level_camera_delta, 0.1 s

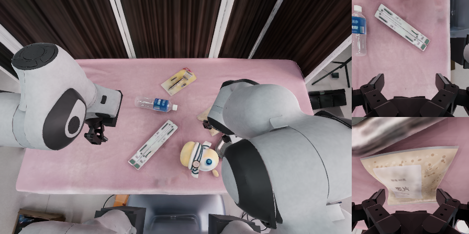R 172 852 370, -24 84 49, -88 3 -48, 85. L -226 559 217, 1 100 2, -10 2 -99, 85. Camera 873, -1 92 40, 100 1 0

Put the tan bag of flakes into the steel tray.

R497509502498500502500
